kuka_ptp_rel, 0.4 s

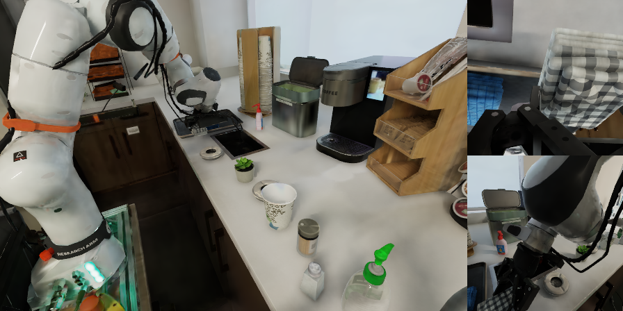R joints 8 28 34 -117 41 153 -96, 459 482 69, -10 60 -79, -99 -12 4, 70. Camera 202 -547 484, 34 80 -49, 90 -43 -9

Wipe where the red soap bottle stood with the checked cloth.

PTP_REL {A1 -3.25, A2 2.91, A3 1.10, A4 -2.66, A5 4.59, A6 3.50, A7 -7.72}
GRIP(29.7)
